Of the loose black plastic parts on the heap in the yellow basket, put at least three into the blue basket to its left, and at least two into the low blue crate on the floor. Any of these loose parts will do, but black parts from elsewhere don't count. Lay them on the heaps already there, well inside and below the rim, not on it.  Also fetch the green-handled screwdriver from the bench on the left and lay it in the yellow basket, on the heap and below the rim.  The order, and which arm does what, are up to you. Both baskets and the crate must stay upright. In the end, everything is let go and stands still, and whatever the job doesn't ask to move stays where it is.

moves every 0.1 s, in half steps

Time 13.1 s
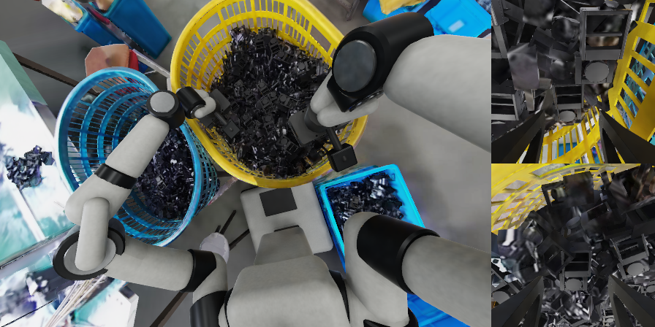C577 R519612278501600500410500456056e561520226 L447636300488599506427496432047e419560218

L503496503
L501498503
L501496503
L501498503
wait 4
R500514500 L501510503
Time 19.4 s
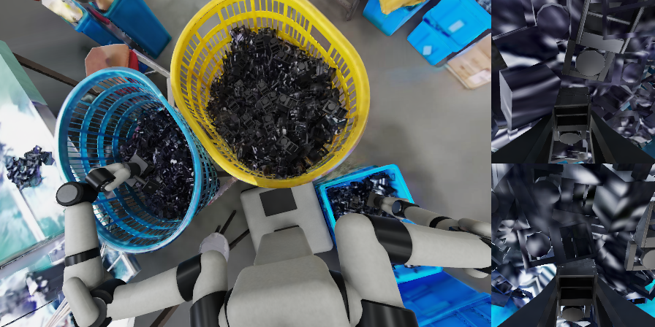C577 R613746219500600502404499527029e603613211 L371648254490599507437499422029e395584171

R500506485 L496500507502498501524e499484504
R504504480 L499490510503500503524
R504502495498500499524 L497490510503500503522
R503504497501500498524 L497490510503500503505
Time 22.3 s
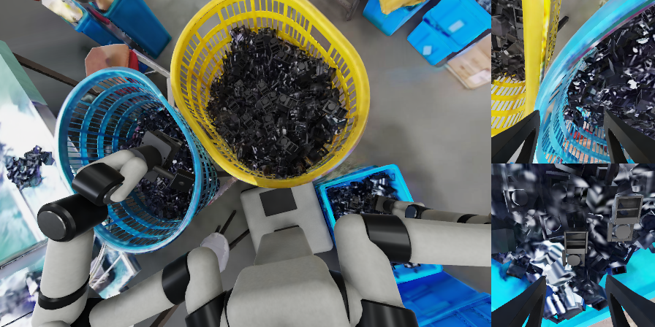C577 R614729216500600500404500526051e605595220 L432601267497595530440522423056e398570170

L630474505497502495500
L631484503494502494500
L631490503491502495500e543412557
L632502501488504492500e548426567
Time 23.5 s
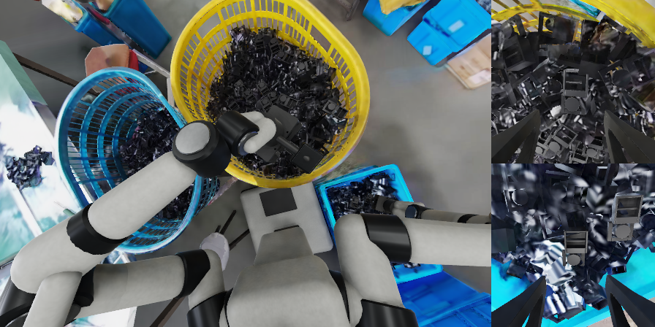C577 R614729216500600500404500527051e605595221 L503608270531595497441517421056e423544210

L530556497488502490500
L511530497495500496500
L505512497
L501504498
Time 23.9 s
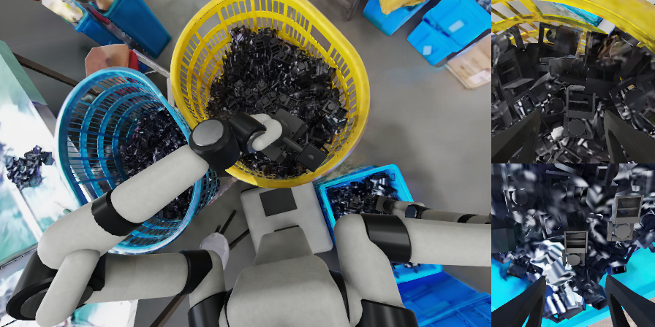C577 R614729216500600500404500527051e605595221 L507614270535593493441517421056e424547214

hold
hold
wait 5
L501514496
L502528492
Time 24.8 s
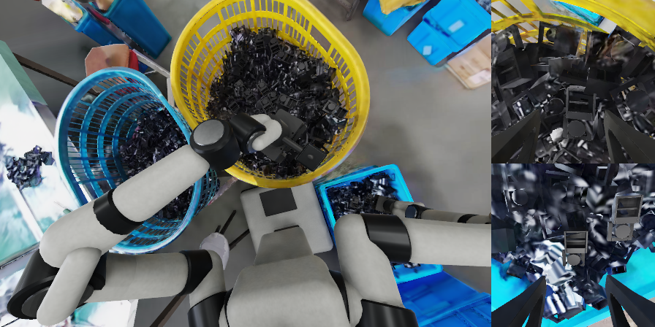C577 R614729216500600500404500527051e605595221 L507615270536593493442517421056e424548214

L500542492
L498544493497500501500
L496534499e490530512
L498524499e491528510
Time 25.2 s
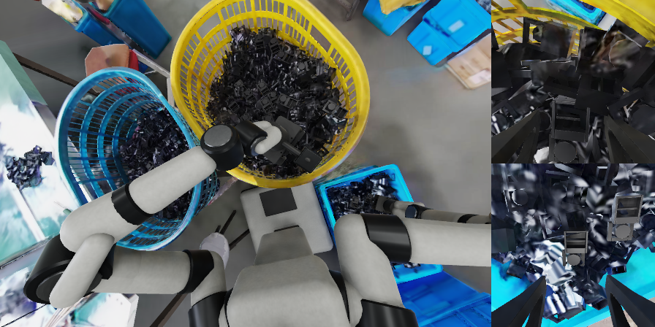C577 R614729216500600500404500527051e605595221 L508623269537593491442515420056e424551216

L500510500
L497500503
L497498503501500503460
L497498503501500503460
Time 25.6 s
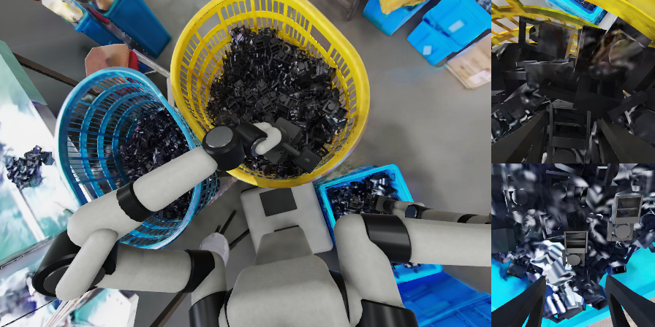C577 R614729216500600500404500527051e605595221 L507624268536593491442515420039e423553217

L499496502502500501460
L501496504502500501467
L501498503502500501467
L501498503502500501467
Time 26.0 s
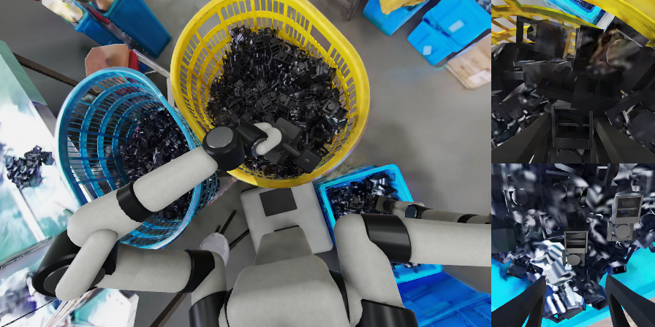C577 R614728216500600500404500527051e605595221 L507624268536593491442514420035e423553216

hold
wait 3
L495476503501496498490
L489454503501494498490
L457436504499482497490
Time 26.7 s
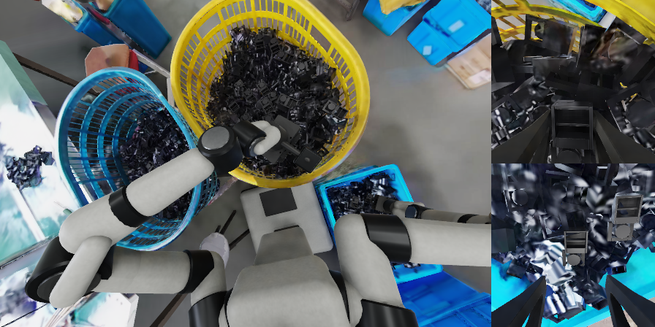C577 R614728216500600500404500527051e605595221 L506619270536593494444516419035e421552213

L429434499495470496490
L400442492493460496490
L386446490491456495490
L380448488492452493490
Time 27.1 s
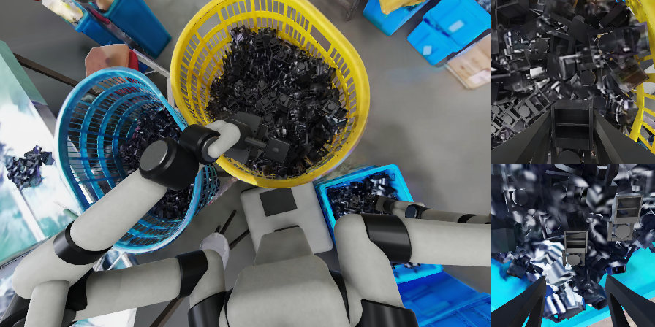C577 R614728216500600500404500527051e605595221 L486607270538592503469516406035e411552199

L380450488492452491490e444540411
L379460486493450489490e449550415
L377466485493450489490
L374482482492448491490
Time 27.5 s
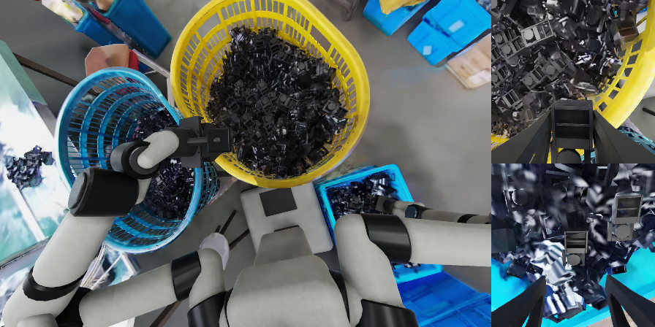C577 R614728216500600500404500527051e605595221 L461598269540590515506514401035e402560183

L373484484495448490490
L374502480495448488490
L375514478495448488490
L379530473493450487490
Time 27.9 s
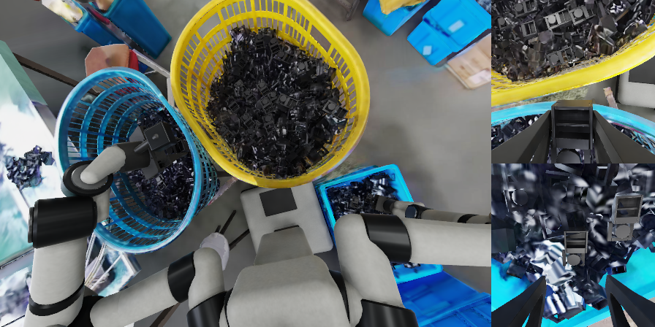C577 R614728216500600500404500527051e605595221 L435597267537588530543512411035e398572171

L381540472493450487490
L387558467491450489490
L392564465493452489490
L399570461492456491490
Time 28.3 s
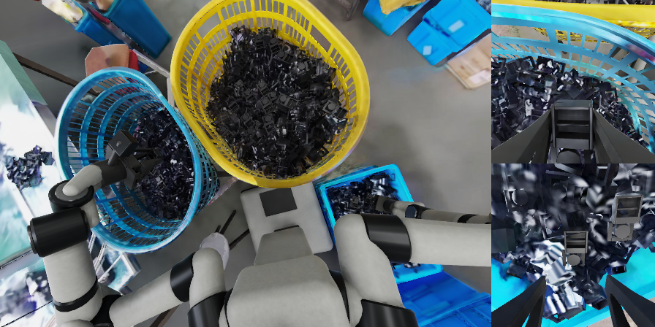C577 R614728216500600500404500527051e605595221 L410605262528587540572509432035e398585162

L400576459490456493490
L403580455487456494490
L401580455489458495490
L403582454489460495490
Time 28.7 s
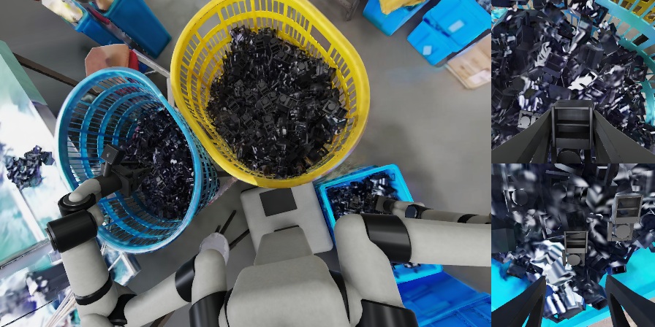C577 R614728216500600500404500527051e605595221 L390618254516589542590504456034e400594156

L404586452487460496490
L410590451486462498490
L414592453486464498490
L429590459487470496490
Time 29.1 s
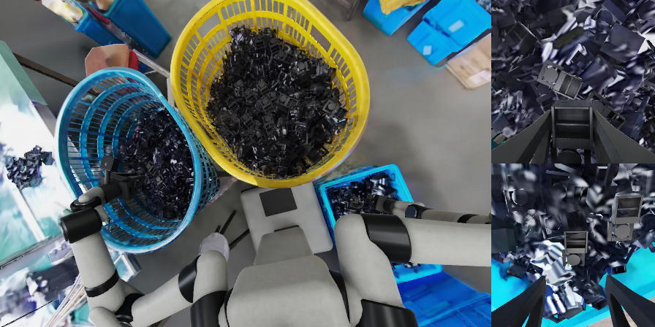C577 R614728216500600500404500527051e605595221 L370634246505592538598502481034e401598154

L444584466489476496490
L471568479492486498490
L491558487495494494490
L506538495e503522499
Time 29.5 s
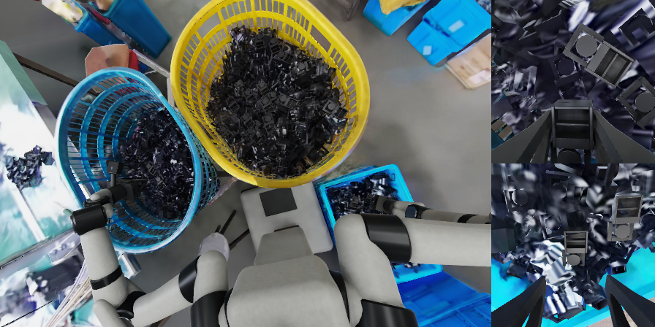C577 R614728216500600500404500527051e605595221 L362646242501594533600502491034e401600154

L508528496e503522497
L511508504503500497519
L508496509503502499519
L514506502501502496518
